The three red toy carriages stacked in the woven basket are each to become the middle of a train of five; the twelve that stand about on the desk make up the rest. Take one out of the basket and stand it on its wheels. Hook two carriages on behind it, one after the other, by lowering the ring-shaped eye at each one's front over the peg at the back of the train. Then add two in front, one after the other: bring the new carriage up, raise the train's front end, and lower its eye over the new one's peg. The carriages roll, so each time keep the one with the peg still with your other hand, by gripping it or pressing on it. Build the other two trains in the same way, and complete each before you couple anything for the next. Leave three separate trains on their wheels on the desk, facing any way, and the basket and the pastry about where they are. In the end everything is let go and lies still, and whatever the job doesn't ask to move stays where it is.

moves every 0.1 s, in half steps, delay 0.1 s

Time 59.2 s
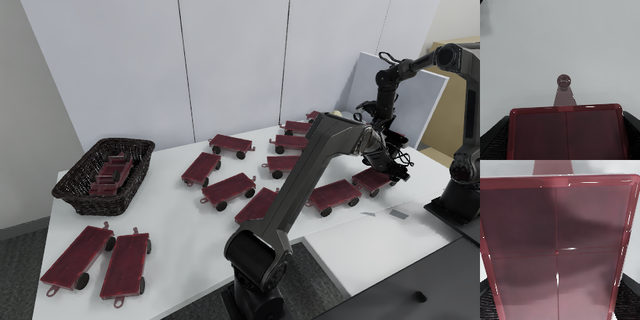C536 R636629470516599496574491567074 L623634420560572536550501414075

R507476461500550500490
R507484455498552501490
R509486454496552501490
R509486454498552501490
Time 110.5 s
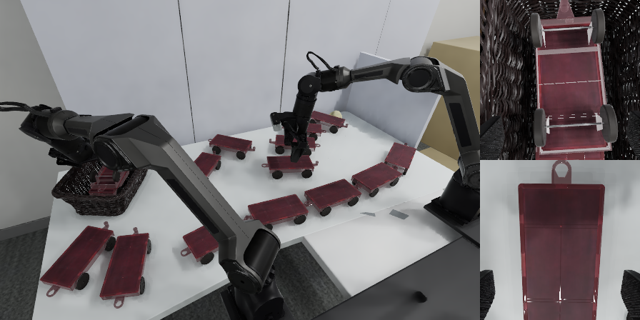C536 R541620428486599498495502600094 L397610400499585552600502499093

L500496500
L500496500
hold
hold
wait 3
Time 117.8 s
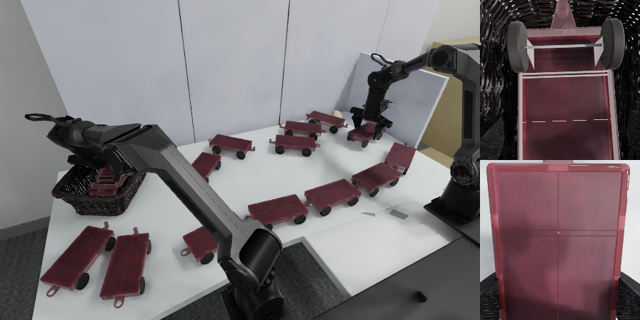C536 R625632478509599508559502419074 L399624410499587549600500502093

R503518503
R503516503
R503510503
R503504501
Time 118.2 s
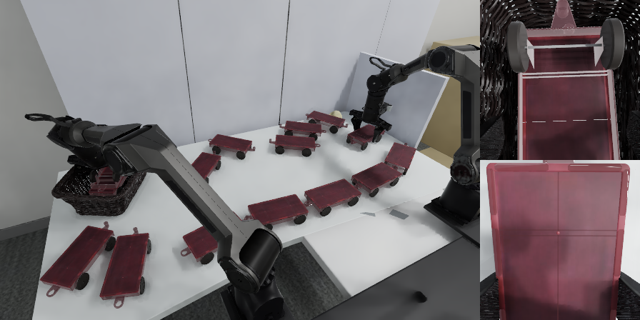C536 R625635478509599508559502419074 L399624410499587549600500502093

hold
hold
hold
hold
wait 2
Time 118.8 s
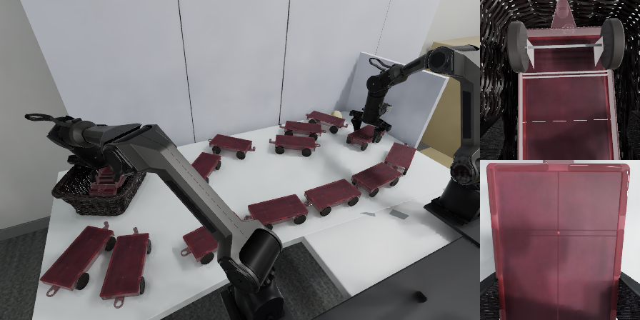C536 R626635478509599508558502419074 L399624410499587549600500502093

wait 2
L501504502
L501508502
L501510502
L501514502
L503514501
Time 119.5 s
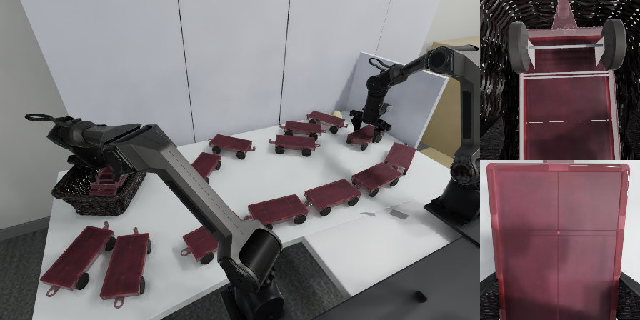C536 R626635478509599509558502419074 L399624410499587550600500502093

L504512499
L504508499500502500470
L503506501500502500470
L503504501500500500484
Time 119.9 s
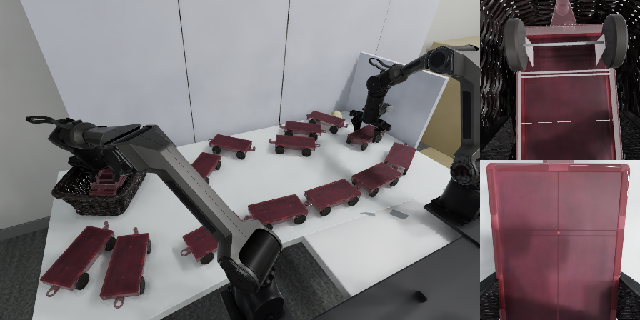C536 R626635478509599509558502419074 L399625410499587550600500502076

L500504500500500500488
L500504500500500500489
L500504500500500500489
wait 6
R500498500500502500521 L502484499
R500496500500502500521 L502468499
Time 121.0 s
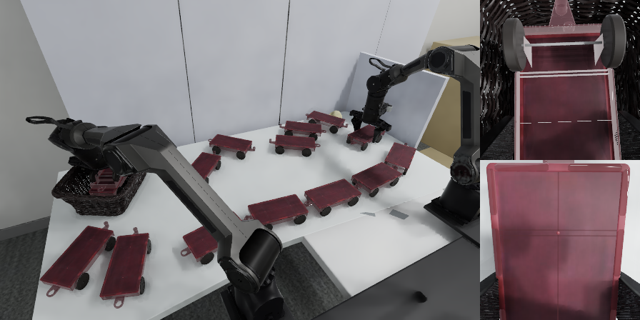C536 R626635478509599509558502419078 L399625410499587550600501502074

R496452500499500503513 L504424499503498501490
R490406497498498505500 L504378500504496505490
R471406491495496515500 L516370509508494504490
R451426484491494522500 L525382516511492500490
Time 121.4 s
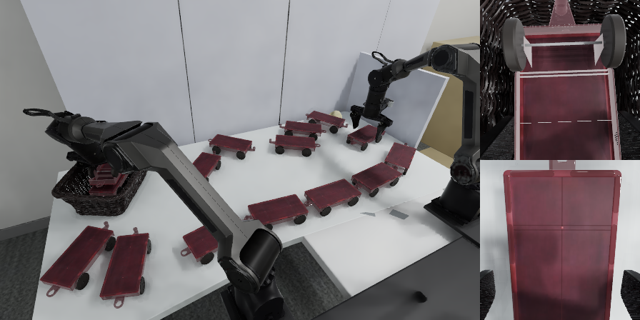C536 R625628479508599509558503419093 L400618410499586550600500503074

R437456479487492528500 L539414526512492493490
R429470475484490532500 L552438530512492487490
R425470477487490535500 L559446533510492481490
R423470477489490534500 L559444533512492481490
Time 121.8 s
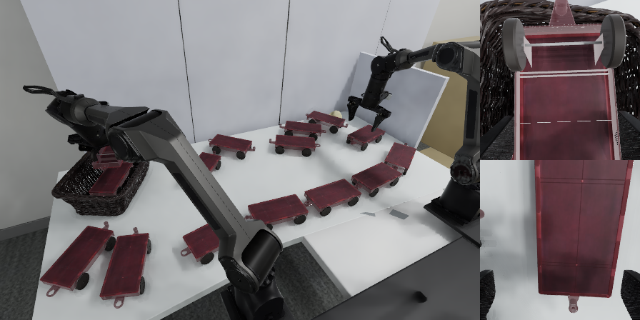C536 R616620476493600504560507420093 L405607414499584554600497506074

R421470478492490535500 L562448535512492481490
R422468480492488535500 L564454534511492479490
R420466480494488536500 L566462535509492478490
R420466480495488538500 L566468535508492476490
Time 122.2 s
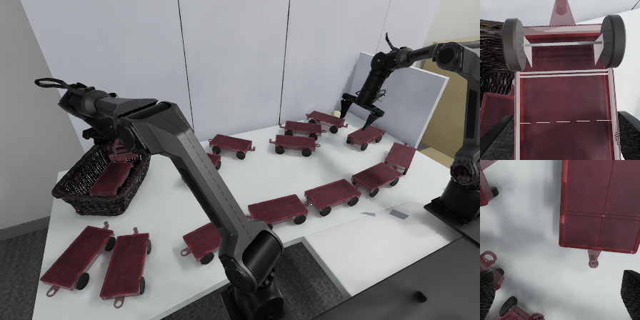C536 R606617474476597498560514421093 L415603419506581558598485510074

R418466481497490537500 L566470535508492476490
R418464481497490537500 L566470533508494476490
R418464481499490539500 L564470534508494476490
R418466481500490540500 L564470534508492476490
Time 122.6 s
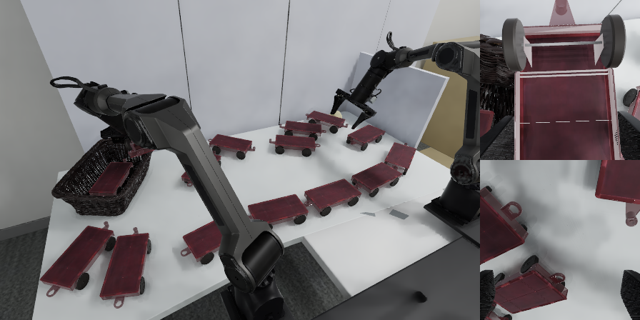C536 R594613472457590496559524423093 L426602425515579560595472513074

R418466481502492540500 L566470533505492475490
R419466483502492540500 L566470533505492475490
R419466487506494540500 L565468531506492476490
R419464489507496542500 L567468531506492476490
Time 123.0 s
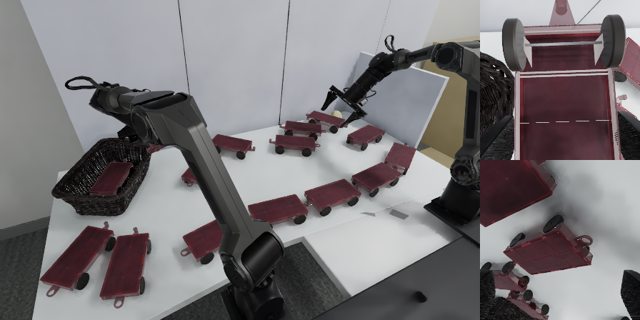C536 R583609469440580494556536425093 L437602430524575561589458517074

R420464491509498541500 L565468531506490476490
R421462493509498541500 L565468531506490476490
R423462494511500541500 L567470531506490476490
R426464495511502541500 L567470531506492476490
